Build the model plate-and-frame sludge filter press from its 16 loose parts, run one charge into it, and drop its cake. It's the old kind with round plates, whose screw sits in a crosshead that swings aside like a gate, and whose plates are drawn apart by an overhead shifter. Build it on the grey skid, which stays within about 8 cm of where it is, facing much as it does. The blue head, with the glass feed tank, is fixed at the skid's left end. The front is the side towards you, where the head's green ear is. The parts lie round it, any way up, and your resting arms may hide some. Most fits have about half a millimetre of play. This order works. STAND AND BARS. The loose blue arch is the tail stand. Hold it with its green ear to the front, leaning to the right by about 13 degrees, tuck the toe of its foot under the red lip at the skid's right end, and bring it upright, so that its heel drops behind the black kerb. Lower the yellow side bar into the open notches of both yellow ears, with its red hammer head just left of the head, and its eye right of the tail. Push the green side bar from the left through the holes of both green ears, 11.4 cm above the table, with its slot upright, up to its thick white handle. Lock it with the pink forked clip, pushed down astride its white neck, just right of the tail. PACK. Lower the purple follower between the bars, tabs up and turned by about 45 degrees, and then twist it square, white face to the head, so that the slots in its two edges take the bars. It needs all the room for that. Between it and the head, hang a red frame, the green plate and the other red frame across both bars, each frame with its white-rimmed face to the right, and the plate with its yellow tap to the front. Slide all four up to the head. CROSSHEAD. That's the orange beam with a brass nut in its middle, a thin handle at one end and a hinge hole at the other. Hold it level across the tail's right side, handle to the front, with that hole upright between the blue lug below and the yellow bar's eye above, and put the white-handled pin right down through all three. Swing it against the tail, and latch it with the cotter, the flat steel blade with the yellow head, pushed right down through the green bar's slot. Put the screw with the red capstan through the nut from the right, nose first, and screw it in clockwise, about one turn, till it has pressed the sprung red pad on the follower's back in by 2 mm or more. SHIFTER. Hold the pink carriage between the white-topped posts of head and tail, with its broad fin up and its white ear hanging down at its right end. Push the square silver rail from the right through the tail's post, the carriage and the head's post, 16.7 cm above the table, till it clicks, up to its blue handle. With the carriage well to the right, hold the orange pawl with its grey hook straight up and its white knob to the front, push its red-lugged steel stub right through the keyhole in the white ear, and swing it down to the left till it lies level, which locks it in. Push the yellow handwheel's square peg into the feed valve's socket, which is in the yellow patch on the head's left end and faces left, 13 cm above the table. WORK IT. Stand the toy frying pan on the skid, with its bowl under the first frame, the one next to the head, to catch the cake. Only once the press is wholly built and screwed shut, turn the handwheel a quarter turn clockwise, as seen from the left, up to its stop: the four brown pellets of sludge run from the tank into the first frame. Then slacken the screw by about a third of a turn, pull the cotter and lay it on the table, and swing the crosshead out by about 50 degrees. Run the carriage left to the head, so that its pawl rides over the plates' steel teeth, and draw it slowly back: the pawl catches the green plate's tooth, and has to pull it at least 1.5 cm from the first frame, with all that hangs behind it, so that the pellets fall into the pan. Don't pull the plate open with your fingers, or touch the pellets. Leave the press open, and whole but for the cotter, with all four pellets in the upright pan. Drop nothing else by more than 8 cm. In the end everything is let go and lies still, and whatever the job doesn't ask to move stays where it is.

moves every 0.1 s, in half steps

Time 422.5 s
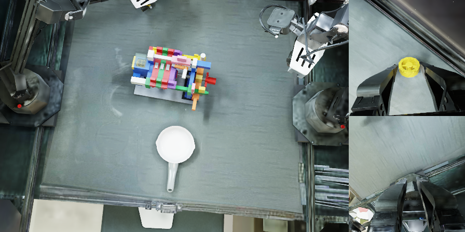C577 R575694330489599505549501587015 L478755412477592531580500560037

L502498500500500500463
L502500500500500500465
L500498502500500500465
L500500500500500500465
L502498500
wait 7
L500478502
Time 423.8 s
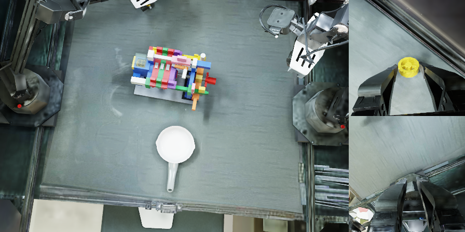C577 R575694330489599505549501587015 L477755412476592531580501560036

L498456500
L479428506
L462404512
L449386484497486484490
